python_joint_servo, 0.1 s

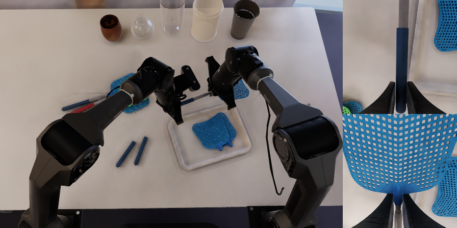R joints 20 114 -85 10 58 81, 390 -145 83, 10 16 -98, -92 -36 -15, 9. L joints -40 121 -99 -7 62 31, 342 -18 80, 5 -17 -98, -93 -37 1, 13. Camera 2 -7 858, 38 -1 -93, -1 -100 0
right.servo_j([0.348, 1.995, -1.475, 0.172, 1.007, 1.406])
right.gripper.move(0.009)
left.servo_j([-0.698, 2.120, -1.722, -0.129, 1.081, 0.548])
left.gripper.move(0.013)

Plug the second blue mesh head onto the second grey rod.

right.servo_j([0.348, 1.999, -1.478, 0.179, 1.011, 1.398])
right.gripper.move(0.026)
left.servo_j([-0.698, 2.112, -1.717, -0.130, 1.071, 0.554])
left.gripper.move(0.000)
